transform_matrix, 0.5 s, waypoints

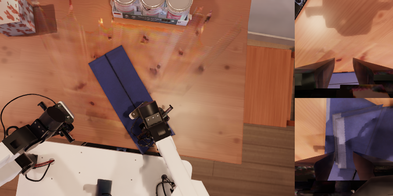R 240 -156 37, 14 5 -99, -78 62 -8, 32. L 203 166 89, 32 -11 -94, 68 72 14, 33. Camera 262 -119 976, 6 0 -100, 16 -99 1
right matrix: -0.613 -0.778 0.141 0.240 -0.780 0.624 0.052 -0.156 -0.128 -0.078 -0.989 0.037; gripper: 0.032
left matrix: -0.658 0.683 0.316 0.203 0.688 0.716 -0.115 0.166 -0.305 0.142 -0.942 0.089; gripper: 0.033

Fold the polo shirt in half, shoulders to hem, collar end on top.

right gripper: 0.033
left matrix: -0.608 0.727 0.318 0.199 0.710 0.678 -0.193 0.077 -0.356 0.109 -0.928 0.081
